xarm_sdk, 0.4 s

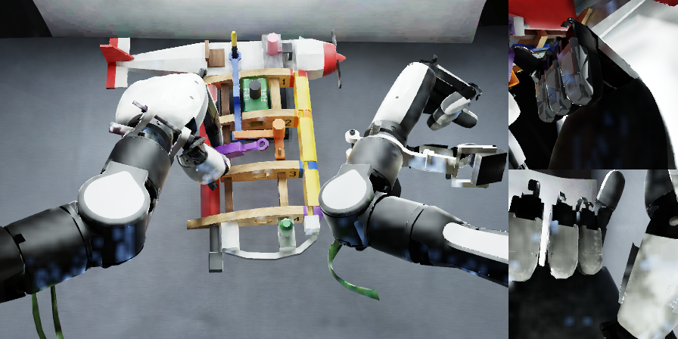R 527 -227 111, 7 -66 -74, -99 7 -15, 22, tips 38 96 69, 40 50 74, 25 72 4, 40 72 -9, 54 69 -26. L 490 95 131, 10 -80 -59, 99 12 0, 11, tips 31 -87 66, 31 -51 66, 17 -69 6, 31 -69 -8, 46 -70 -20. Camera 169 52 745, 44 0 -90, 0 -100 0
right.set_servo_cartesian([526.7, -226.8, 110.8, -168.9, -40.7, -101.1])
right.set_gripper_position(187)
right.move_thumb(38.1, 96.3, 68.9)
right.move_index(40.3, 49.8, 74.3)
right.move_middle(25.1, 72.4, 4.1)
right.move_ring(39.5, 72.3, -8.6)
right.move_little(54.5, 68.8, -25.6)
left.set_servo_cartesian([489.9, 95.2, 130.8, 179.6, 53.6, 96.6])
left.set_gripper_position(98)
left.move_thumb(31.3, -87.0, 66.4)
left.move_index(30.6, -51.0, 66.4)
left.move_middle(17.4, -68.8, 5.9)
left.move_ring(31.5, -69.0, -7.6)
left.move_little(45.9, -69.7, -20.4)

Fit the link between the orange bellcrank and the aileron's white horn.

right.set_gripper_position(238)
right.move_thumb(38.1, 95.4, 68.7)
right.move_index(40.2, 50.4, 74.1)
left.set_servo_cartesian([491.3, 80.8, 132.1, 178.7, 46.1, 96.8])
left.set_gripper_position(0)
left.move_thumb(31.3, -87.1, 66.4)
